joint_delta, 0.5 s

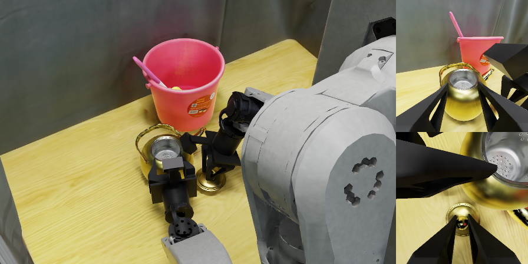R joints 4 -3 27 97 58 -44 73, 405 60 42, 6 41 -91, 94 -33 -8, 23. L joints -26 9 -6 -98 4 -16 13, 452 143 97, 93 -37 -5, -37 -93 0, 59. Camera -176 465 1014, 55 -35 -76, -54 -84 0

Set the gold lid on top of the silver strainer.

R511493486551532505555477 L500500500500500500500501
